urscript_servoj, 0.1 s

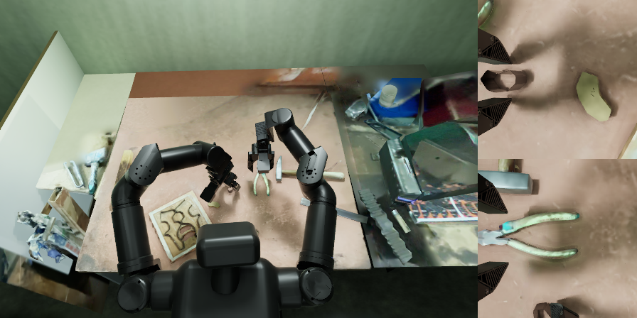R joints 81 -165 -73 -38 1 -68 73, 541 -130 65, 0 0 -100, 1 100 0, 61. L joints 65 167 56 -83 -33 -45 -31, 481 1 23, 21 -15 -97, 58 81 0, 44. Camera -124 -49 1155, 55 1 -83, -1 -100 -2
servoj([1.4077, -2.8718, -1.2695, -0.6665, 0.0213, -1.1893, 1.2679]) # right
rq_move(103) # right
servoj([1.1406, 2.9067, 0.9804, -1.4541, -0.5709, -0.7861, -0.5454]) # left
rq_move(146) # left

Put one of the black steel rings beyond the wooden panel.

rq_move(102) # right
servoj([1.1509, 2.8978, 0.9863, -1.4586, -0.5821, -0.7829, -0.5480]) # left
rq_move(255) # left
